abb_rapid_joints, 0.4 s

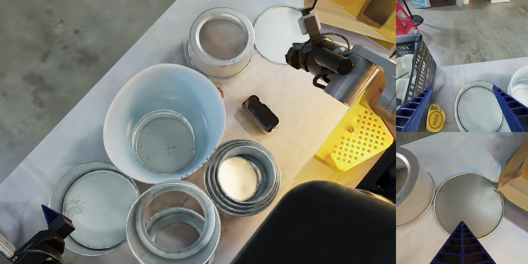R joints 17 -43 -2 -96 -16 34 -48, 302 -536 79, 62 -33 -72, -46 -89 0, 0. L joints -8 8 8 -137 15 83 91, 443 219 308, 81 -13 -57, -13 -99 3, 103. Camera 190 3 1087, 15 -18 -97, -76 -65 0
T_ROB_R: MoveAbsJ [17.2,-43.3,-2.0,-96.1,-16.3,33.8,-47.9], vmax, fine, tool0;
T_ROB_R: g_MoveTo 0.0;
T_ROB_L: MoveAbsJ [-8.4,8.1,7.6,-137.2,14.8,82.5,91.2], vmax, fine, tool0;
T_ROB_L: g_MoveTo 103.4;

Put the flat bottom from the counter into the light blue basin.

T_ROB_R: MoveAbsJ [1.6,-45.2,5.4,-70.6,-24.1,23.6,-52.7], vmax, fine, tool0;
